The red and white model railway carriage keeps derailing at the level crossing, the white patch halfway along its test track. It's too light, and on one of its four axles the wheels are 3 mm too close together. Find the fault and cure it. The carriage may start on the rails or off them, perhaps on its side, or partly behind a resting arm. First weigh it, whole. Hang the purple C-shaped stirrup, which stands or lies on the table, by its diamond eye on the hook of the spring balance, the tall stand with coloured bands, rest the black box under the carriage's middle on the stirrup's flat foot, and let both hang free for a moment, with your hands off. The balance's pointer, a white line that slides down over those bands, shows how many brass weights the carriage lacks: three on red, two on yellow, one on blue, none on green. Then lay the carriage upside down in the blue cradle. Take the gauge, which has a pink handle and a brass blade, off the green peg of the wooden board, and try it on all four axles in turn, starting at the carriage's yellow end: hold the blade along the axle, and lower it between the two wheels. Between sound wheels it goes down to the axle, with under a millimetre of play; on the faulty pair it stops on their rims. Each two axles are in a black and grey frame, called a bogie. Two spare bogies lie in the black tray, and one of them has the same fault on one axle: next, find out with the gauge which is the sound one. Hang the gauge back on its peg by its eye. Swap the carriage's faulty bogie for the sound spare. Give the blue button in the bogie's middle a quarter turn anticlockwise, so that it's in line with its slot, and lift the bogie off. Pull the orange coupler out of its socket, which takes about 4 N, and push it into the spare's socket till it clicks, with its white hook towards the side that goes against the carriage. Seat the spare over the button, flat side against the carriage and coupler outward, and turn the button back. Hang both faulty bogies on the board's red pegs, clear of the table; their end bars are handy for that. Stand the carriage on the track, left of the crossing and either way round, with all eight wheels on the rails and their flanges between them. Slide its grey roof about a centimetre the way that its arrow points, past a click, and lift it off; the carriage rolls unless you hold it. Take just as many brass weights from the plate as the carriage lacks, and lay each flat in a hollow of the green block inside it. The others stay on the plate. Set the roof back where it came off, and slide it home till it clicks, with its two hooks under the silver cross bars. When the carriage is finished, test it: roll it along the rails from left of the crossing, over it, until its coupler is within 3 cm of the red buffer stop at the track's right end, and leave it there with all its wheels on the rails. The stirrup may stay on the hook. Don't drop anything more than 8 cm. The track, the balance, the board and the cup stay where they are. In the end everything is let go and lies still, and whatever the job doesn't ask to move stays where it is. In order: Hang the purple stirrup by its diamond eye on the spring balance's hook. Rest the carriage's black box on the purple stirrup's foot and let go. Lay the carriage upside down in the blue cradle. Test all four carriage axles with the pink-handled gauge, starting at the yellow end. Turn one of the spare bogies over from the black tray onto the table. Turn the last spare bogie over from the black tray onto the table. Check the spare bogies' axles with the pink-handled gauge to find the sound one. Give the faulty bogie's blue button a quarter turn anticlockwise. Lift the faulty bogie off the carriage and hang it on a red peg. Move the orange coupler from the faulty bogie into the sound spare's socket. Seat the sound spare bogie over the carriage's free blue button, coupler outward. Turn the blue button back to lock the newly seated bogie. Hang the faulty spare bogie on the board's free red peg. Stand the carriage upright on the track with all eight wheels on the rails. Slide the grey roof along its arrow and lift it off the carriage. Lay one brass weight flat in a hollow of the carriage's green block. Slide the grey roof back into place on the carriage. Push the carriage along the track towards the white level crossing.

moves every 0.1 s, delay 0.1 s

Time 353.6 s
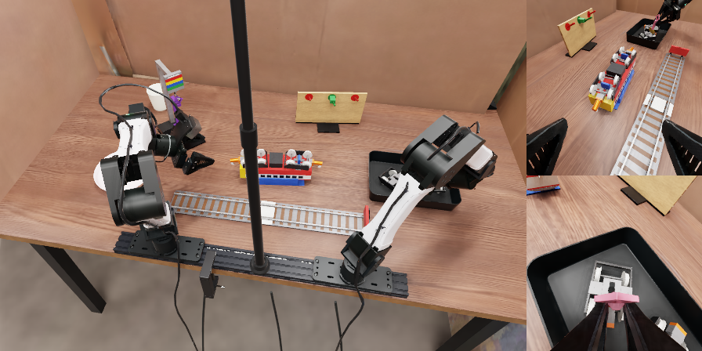C549 R606704435454563563566477572013 L463678430583547532534503406089

R501505497496501499490
R501505497496501499490
R501505497497500499490
R500504497
R500504497
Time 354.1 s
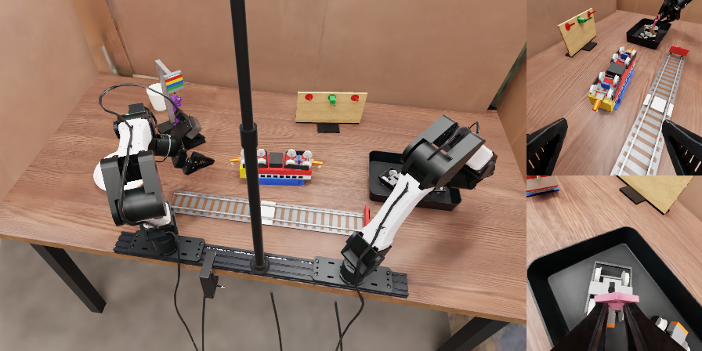C549 R606704435454563563567478571013 L463678430583547532534503406089

R500504497
R504502496498497499490
R509499495498494499490
R511499498500494498490
R512498502502496496490
R508498503501499497490
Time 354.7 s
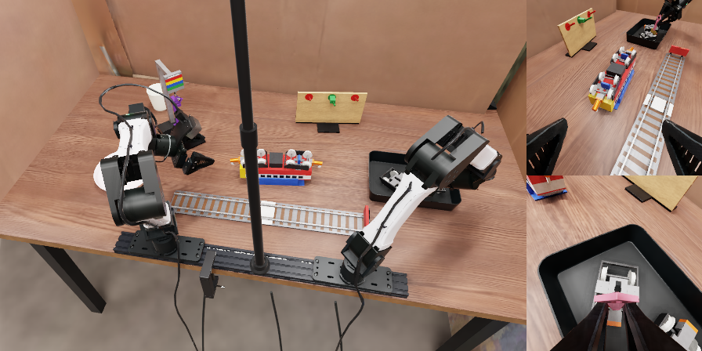C549 R606705433450563559566484574013 L463678430583547532534503406089

R508498503499502500490
R509499504497505502490
R509499504496506504490
R509500505496507505490
R509502505496506505490
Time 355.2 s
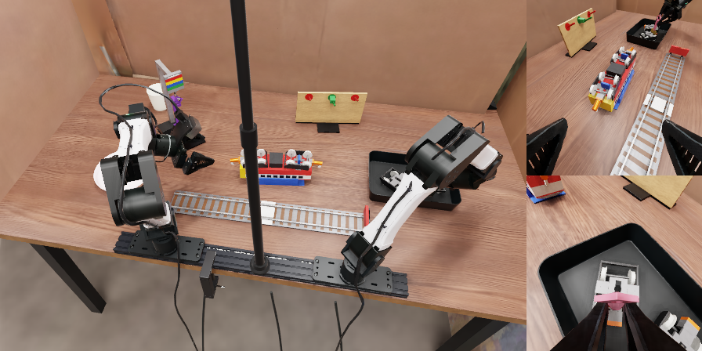C549 R606705433450564559569489571013 L463678430583547532534503406089

R508504504496506505490
R508505504497504503490
R508507504498503502490
R505508502
R503510500498501501490
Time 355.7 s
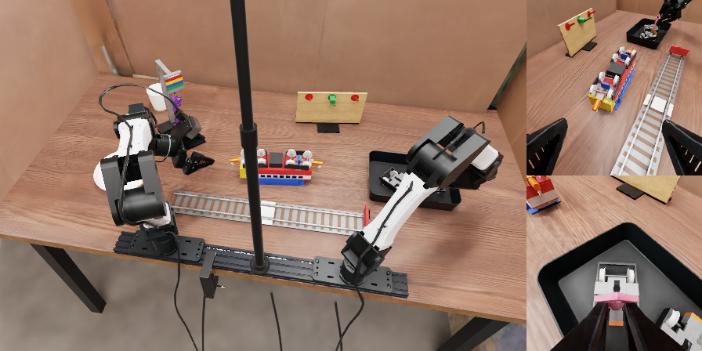C549 R607704434450562560574495567013 L463678430583547532534503406089

R503510499
R502510499
R502510499
R502510498
R502510498
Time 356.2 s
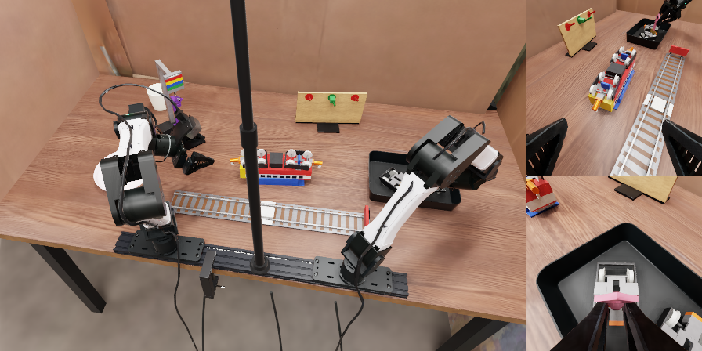C549 R607704434450562560575496566013 L463678430583547532534503406089

R502510498
R502510498
R502510498
R502510498
R500493501500498500490
R497475505502498501490
R500474505501498499490
R507474507502499497490
R509474508503499496490
R509474508503499496490
R508477509504499496490
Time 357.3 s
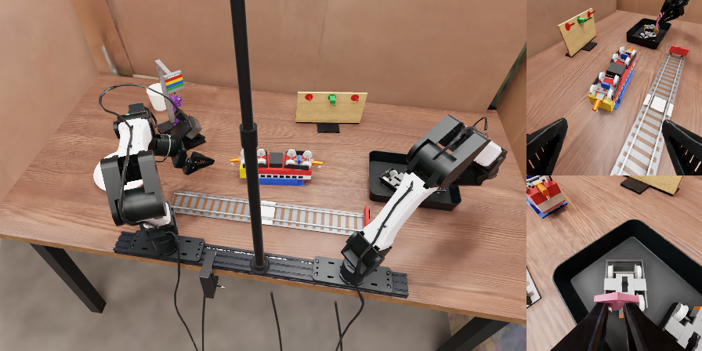C549 R606702431447567553574504567013 L463678430583547532534503406089

R507479511506499496490
R505481511507500497490
R504481511507500498490
R504480512507500498490
R504480512508500498490
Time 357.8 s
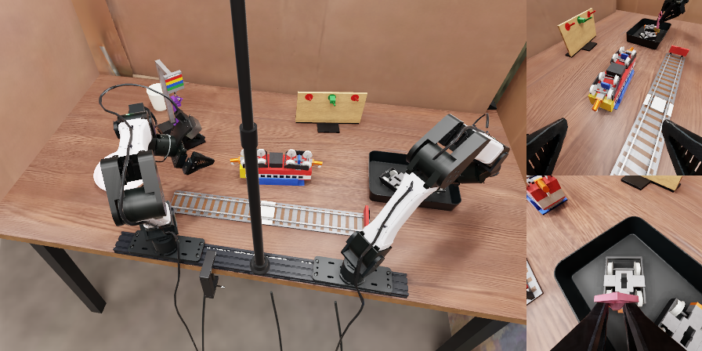C549 R607702431449568552573504568013 L463678430583547532534503406089

R503482510507500499490
R500486508506500500490
R499489506505500500490
R499492504503500499490
R500495503
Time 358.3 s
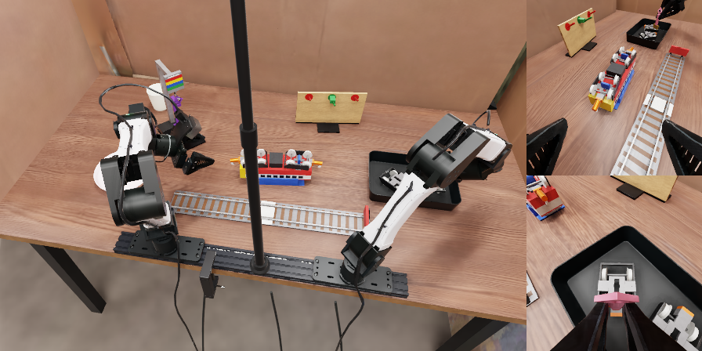C549 R608698434449566556574500567013 L463678430583547532534503406089

R500498501
hold
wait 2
R497505498499498496490
R495509497499496493490
R492511495498495493490
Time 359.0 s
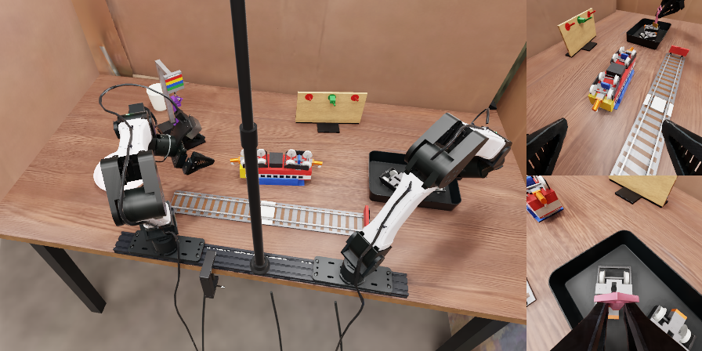C549 R608696435452566557573494568013 L463678430583547532534503406089

R490515495497494491490
R492516497498493487490
R493514497498494488490
R494515494497495492490
R496519493497496494490
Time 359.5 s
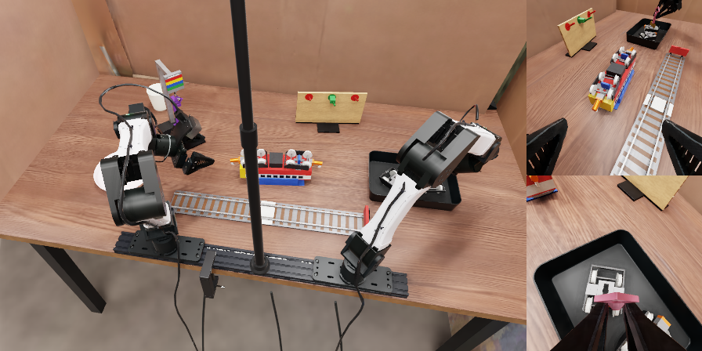C549 R607697437458571557566480573013 L463678430583547532534503406089

R496521492496497496490
R494518492496498498490
R495514492496498499490
R495512492496499500490
R496511492496499500490
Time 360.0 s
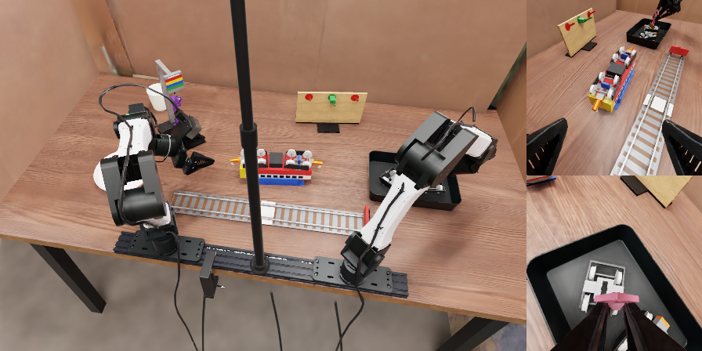C549 R607700437460572556564478574013 L463678430583547532534503406089

R495511492496499500490
R495511493496499500490
R497509494497499500490
R498505497
R499503498
